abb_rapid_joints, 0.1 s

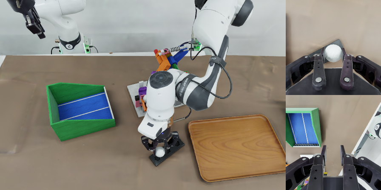R joints 17 -37 -14 -126 -1 89 80, 349 -394 340, -4 13 -99, -96 -29 0, 29. L joints -30 44 -11 -70 22 125 -49, 710 47 68, 26 5 -96, 13 -99 -2, 39. Camera 1030 -45 896, -58 3 -82, 2 100 2
T_ROB_R: MoveAbsJ [16.5,-36.8,-13.8,-126.4,-0.8,89.3,80.4], vmax, fine, tool0;
T_ROB_R: g_MoveTo 29.2;
T_ROB_L: MoveAbsJ [-29.6,43.7,-11.2,-70.4,21.7,125.0,-49.1], vmax, fine, tool0;
T_ROB_L: g_MoveTo 38.9;

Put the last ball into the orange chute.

T_ROB_R: g_MoveTo 28.6;
T_ROB_L: MoveAbsJ [-28.4,36.2,-14.3,-72.8,16.6,115.9,-50.0], vmax, fine, tool0;
T_ROB_L: g_MoveTo 0.2;
